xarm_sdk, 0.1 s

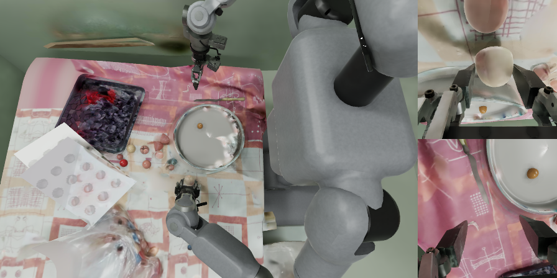R 299 -316 141, 8 21 -97, 23 95 22, 66. L 339 81 37, 0 -49 -87, 99 -12 6, 44. Camera 261 208 1064, 0 -29 -96, -100 1 0
right.set_servo_cartesian([298.8, -316.2, 141.4, 167.2, 1.6, 165.8])
right.set_gripper_position(639)
left.set_servo_cartesian([339.3, 80.9, 36.6, 175.8, 29.3, 81.2])
left.set_gripper_position(427)

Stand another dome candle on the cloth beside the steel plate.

right.set_servo_cartesian([298.8, -316.0, 141.5, 167.2, 1.7, 165.7])
right.set_gripper_position(650)
left.set_servo_cartesian([339.5, 78.0, 28.6, 177.5, 30.1, 83.0])
left.set_gripper_position(0)
